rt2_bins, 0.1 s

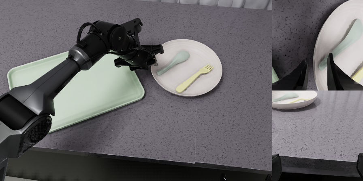R 176 -274 45, 94 11 -31, 11 -99 -2, 100. L 485 -15 48, 35 -42 -84, 9 -87 48, 30. Camera 14 -38 645, 53 7 -85, 13 -99 0

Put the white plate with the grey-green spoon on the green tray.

0 128 128 128 128 128 128 0 129 126 125 128 128 128 182
